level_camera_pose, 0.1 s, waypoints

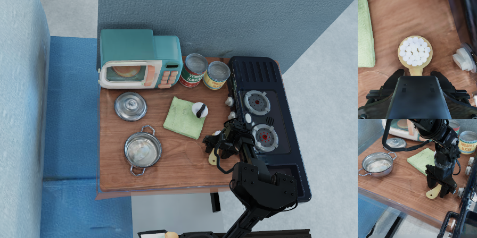R 308 873 317, 0 100 0, 96 0 -29, 35. Camera 886, 20 89 41, 97 -22 0
R577718329500600500596500471035

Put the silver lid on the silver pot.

R577717330500600500596500472035
